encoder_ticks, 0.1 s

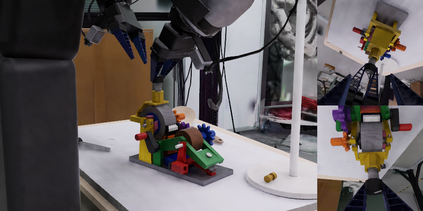R joints -48 -26 45 -103 -67 81 49, 270 77 216, -13 46 -88, -96 -29 0, 26. L joints -32 91 -49 -137 87 37 -87, 246 137 261, 8 -53 -84, 80 54 -26, 65. Camera -261 -909 385, 47 86 -21, 88 -48 0
1498,1754,2563,880,1289,2966,2606,26,1689,3081,1489,492,3040,2471,1056,65

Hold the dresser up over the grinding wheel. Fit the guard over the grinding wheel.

1502,1754,2565,880,1292,2964,2605,0,1689,3081,1489,492,3040,2471,1056,66
